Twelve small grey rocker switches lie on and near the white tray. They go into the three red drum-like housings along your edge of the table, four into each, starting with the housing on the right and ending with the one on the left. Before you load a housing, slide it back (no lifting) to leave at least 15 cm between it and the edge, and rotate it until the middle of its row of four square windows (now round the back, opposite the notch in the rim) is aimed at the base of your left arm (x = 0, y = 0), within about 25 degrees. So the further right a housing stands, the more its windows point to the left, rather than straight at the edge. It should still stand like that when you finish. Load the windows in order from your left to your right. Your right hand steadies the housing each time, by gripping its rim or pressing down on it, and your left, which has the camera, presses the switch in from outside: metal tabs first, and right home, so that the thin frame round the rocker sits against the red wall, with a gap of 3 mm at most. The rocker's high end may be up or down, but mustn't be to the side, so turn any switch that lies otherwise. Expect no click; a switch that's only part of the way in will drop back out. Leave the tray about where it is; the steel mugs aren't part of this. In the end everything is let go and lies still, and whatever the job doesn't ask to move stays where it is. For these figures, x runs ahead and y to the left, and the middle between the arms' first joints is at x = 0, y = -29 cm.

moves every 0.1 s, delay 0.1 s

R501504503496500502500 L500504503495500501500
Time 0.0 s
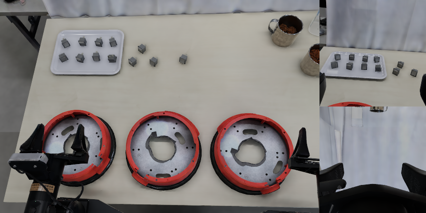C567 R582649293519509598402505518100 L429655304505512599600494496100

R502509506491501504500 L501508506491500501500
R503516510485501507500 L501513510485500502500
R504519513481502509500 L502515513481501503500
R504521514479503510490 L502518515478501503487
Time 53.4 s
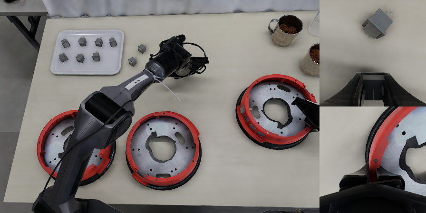C567 R597700313500600497426503568009 L509706367513593533597480517022

R498506502 L504509499
R498506502 L503508499
R499506502 L502506499
R499505502 L502505499
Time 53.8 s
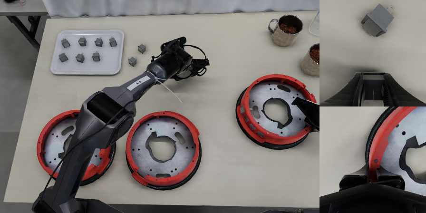C567 R597700313500600497426503568009 L509708367513593533597480517022

R498506502 L502503499
R498506502 L502502499
R499506502 L502501499501500501514
R499505502 L502501499501500501514
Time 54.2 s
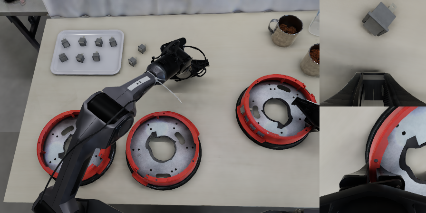C567 R597700313500600497426503568009 L509709366513593533596480517026

R498505502 L503501499501501501509
R499506502 L503501499
R499506502
R499506502
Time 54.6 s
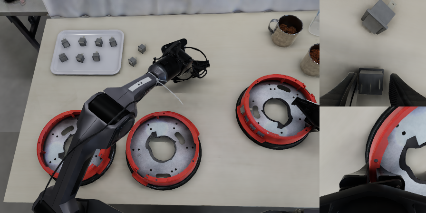C567 R597700313500600497426503568009 L510709366512593534597481517035

R499505502
R498506502
R499506502
R499505502
R498506502
R498506502
R499505502
R499506502
R499506502
R498506502
R499506502
R499505502
R498506502
R498506502 L499493498
R499505502 L498487496
R499506502 L497480497
R498506502 L496473498501499500500
R499505502 L491471510506501500500
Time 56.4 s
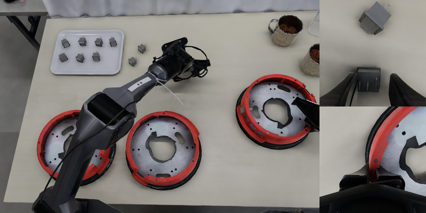C567 R597700313500600497426503568009 L509706366513593534597481517035

R499505502 L488470524512502501500
R499506502 L486473529514502501500
R498506502 L485477535517504501507
R498506502 L482479540519505501507
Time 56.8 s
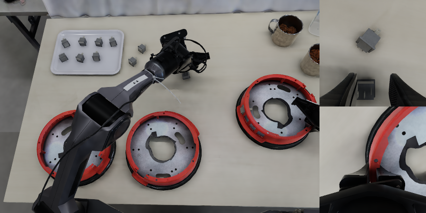C567 R597700313500600497426503568009 L508699373513588546597480510038

R499505502 L485483534516504501500
R499506502 L486482535517506501500
R498506502 L487481538519508501500
R498506502 L489480538521511501500
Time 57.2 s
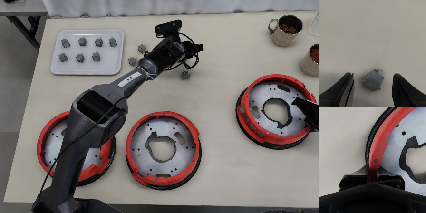C567 R597700313500600497426503568009 L504695385516578561598480499041

R499506502 L490480537522513502500
R499505502 L492483532520515502500
R498506502 L495485527519516502500
R498506502 L498489520517518503500
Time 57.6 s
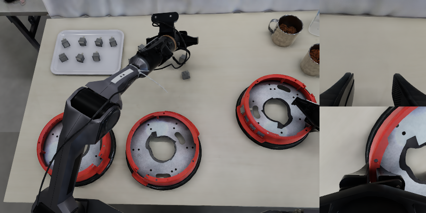C567 R597700313500600497426503568009 L503689396527562573596484479041

R499506502 L500492514516519503500
R499506502 L501495509516520503500
R499505502 L502496507515519502500
R499506502 L502498502513520501500
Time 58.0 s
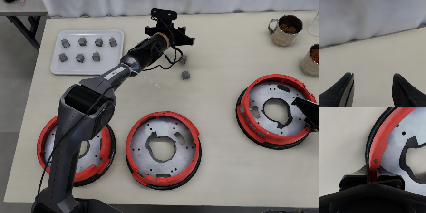C567 R597700313500600497426503568009 L504686400542549576589493455041

R498506502 L503499498512520502500
R498505502 L504502491510521501500
R499505502 L504505486509522501500
R499506502 L503509480508523501500
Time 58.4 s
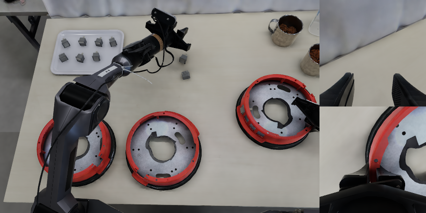C567 R597700313500600497426503568009 L507686398560540569575501434041

R499506502 L503512476506524501500
R498506502 L501515470504524500500
R498506502 L500517466502525500500
R499506502 L497519462500524500500
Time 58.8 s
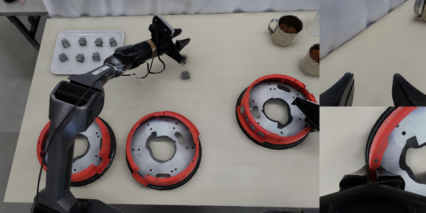C567 R597700313500600497426503568009 L509689389577537552554505416041

R499506502 L495520460498523500500
R498506502 L495515471498516499500
R499505502 L494514474497513499500
R498506502 L493513477497511499500
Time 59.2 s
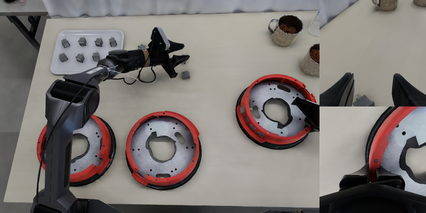C567 R597700313500600497426503568009 L509694377587536533534504406041

R498506502 L492512477496510499500
R499505502 L492511480496509499500
R499505502 L493509485497507499500
R498506502 L493508488497505499500
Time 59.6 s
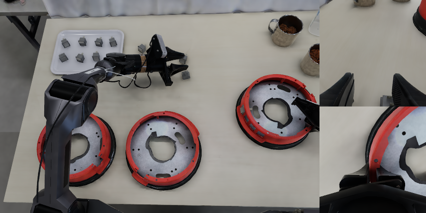C567 R597700313500600497426503568009 L509697370591536521522501403041

R498506502 L493507490497504500500
R499505502 L493506491497503500500
R499505502 L493506492497502500500
R499506502 L493506492497502499500
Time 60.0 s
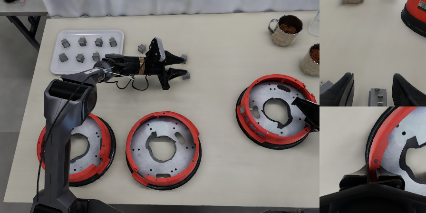C567 R597700313500600497426503568009 L508698367592537516517499401041

R499506502 L493506492497502499500
R498506502 L494505495
R499505502 L495504497
R499506502 L496503499
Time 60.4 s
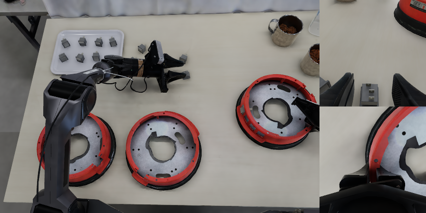C567 R597700313501600497426503568009 L508699365592536513515498401041

R499506502 L496502500
R498506502 L496502500
R499505502 L496502500
R499505502 L496501501
R498506502 L497500501
R498506502
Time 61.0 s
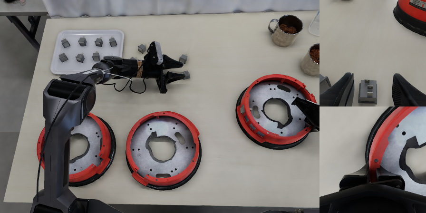C567 R597700313501600497426503568009 L506699365592536513515497401041

R499506502
R499505502
R498505502
R498506502
R499506502 L505506503504500500500
R499505502 L509511504507500501500
